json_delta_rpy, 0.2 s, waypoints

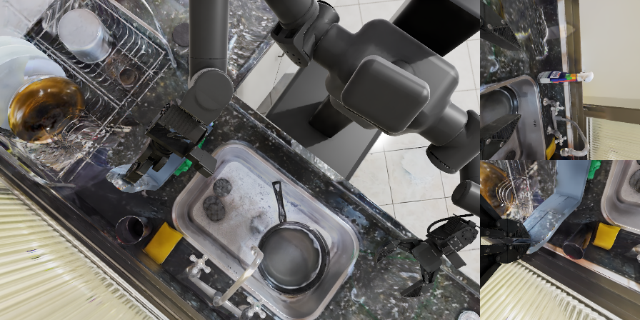R 555 -360 290, 68 -27 -68, 73 35 59, 9. L 373 333 162, 93 -25 -25, -26 -96 0, 108. Camera 445 -106 1141, -10 -8 -99, -61 79 0

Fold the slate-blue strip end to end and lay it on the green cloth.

{"right": {"position": {"x": -12.7, "y": 0.5, "z": -1.1}, "rotation": {"roll": -0.4, "pitch": -0.2, "yaw": -3.0}, "grip": 0.00}}
